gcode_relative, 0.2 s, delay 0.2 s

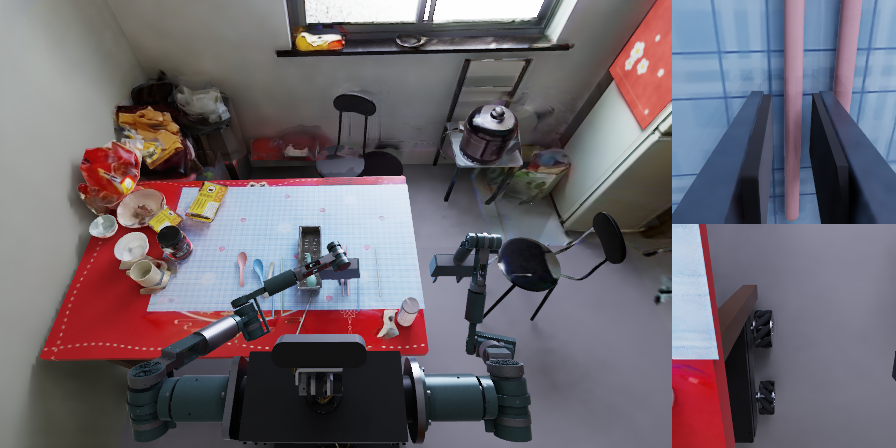R 427 -416 124, 1 2 -100, -1 -100 -2, 80. L 466 -37 19, -1 -10 -100, -1 -100 10, 13. Camera -90 -40 1320, 54 2 -84, 0 -100 -2

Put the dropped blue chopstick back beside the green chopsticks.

T2 G91 G1 X4.4 Y18.2 Z23.2 A2.3 B-0.2 C1.6 S50.0
